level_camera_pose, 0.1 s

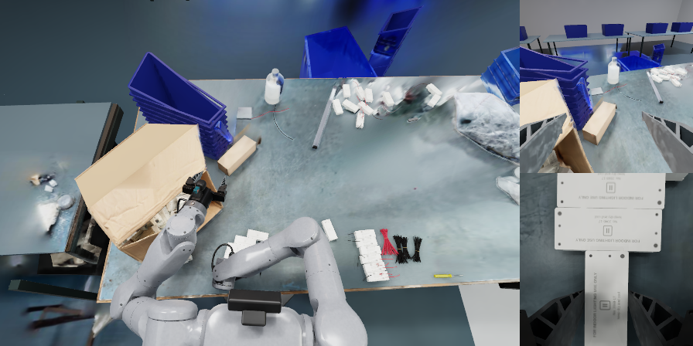R -98 1218 187, 3 98 18, 99 0 -17, 37. L -148 838 442, 21 34 92, 97 0 -22, 78. Camera 1240, 1 88 48, 100 -2 0
R475805297503598518599500483037 L463709360521534592597500478078

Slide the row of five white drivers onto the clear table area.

R477805303505598517596500472000
